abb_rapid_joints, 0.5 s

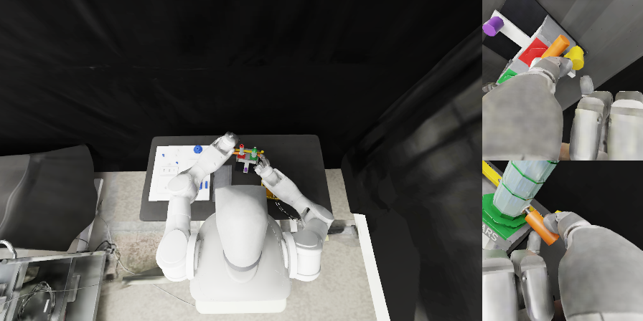R joints 45 -35 29 83 42 -46 18, 549 -129 97, 93 35 -8, 11 -6 99, 14, tips -37 -84 194, -36 -104 194, -19 -77 100, 0 -79 94, 19 -84 81. L joints 77 -11 11 49 -121 30 -8, 599 40 131, 2 9 -100, 98 -19 0, 21, tips -41 83 194, -39 110 195, -17 76 101, 2 78 95, 22 81 85. Camera 48 -4 1268, 37 0 -93, -1 -100 -1
T_ROB_R: MoveAbsJ [45.2,-35.0,29.3,83.2,41.9,-46.1,17.8], vmax, fine, tool0;
T_ROB_R: g_MoveTo 13.8;
T_ROB_R: Set_thumb [-37.4,-84.1,194.4];
T_ROB_R: Set_index [-36.1,-104.2,193.7];
T_ROB_R: Set_middle [-18.9,-76.7,99.8];
T_ROB_R: Set_ring [-0.2,-79.1,93.8];
T_ROB_R: Set_little [19.3,-84.2,81.3];
T_ROB_L: MoveAbsJ [77.4,-10.9,10.8,49.4,-121.1,29.6,-7.7], vmax, fine, tool0;
T_ROB_L: g_MoveTo 21.1;
T_ROB_L: Set_thumb [-41.3,83.2,194.4];
T_ROB_L: Set_index [-39.4,110.5,195.0];
T_ROB_L: Set_middle [-16.5,76.2,101.3];
T_ROB_L: Set_ring [1.9,78.1,94.8];
T_ROB_L: Set_little [21.6,80.9,84.9];

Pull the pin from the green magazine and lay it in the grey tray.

T_ROB_R: MoveAbsJ [46.0,-39.7,26.9,85.1,44.8,-43.6,17.7], vmax, fine, tool0;
T_ROB_R: g_MoveTo 0.0;
T_ROB_R: Set_index [-36.0,-104.1,193.7];
T_ROB_R: Set_ring [-0.2,-79.0,93.9];
T_ROB_L: g_MoveTo 22.8;
T_ROB_L: Set_index [-39.4,110.4,194.9];
